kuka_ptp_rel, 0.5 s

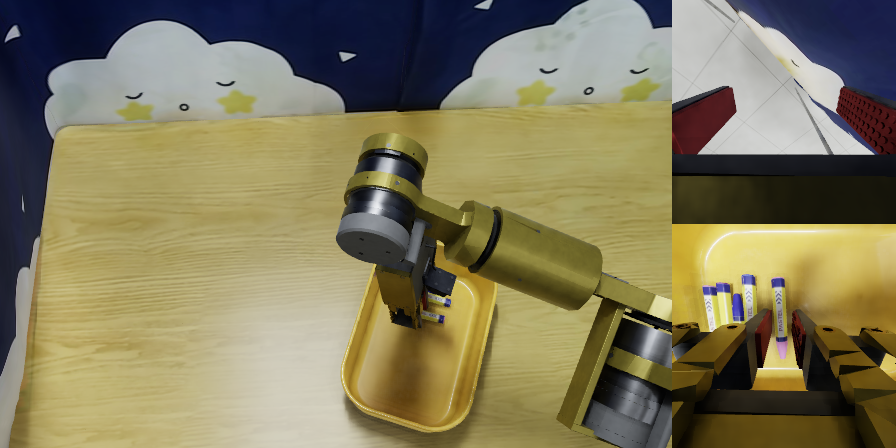R joints -52 112 -154 74 27 -117 6, 390 -96 21, -5 -15 -99, -92 38 -1, 19. L joints -152 -63 118 -115 -87 143 -31, 362 437 288, -5 -1 -100, -68 -73 5, 83. Camera 43 26 934, 47 -2 -88, -5 -100 0

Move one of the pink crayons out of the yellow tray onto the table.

R: PTP_REL {A1 0.58, A2 0.39, A3 0.23, A4 -1.46, A5 0.05, A6 0.71, A7 -0.54}
R: GRIP(19.7)
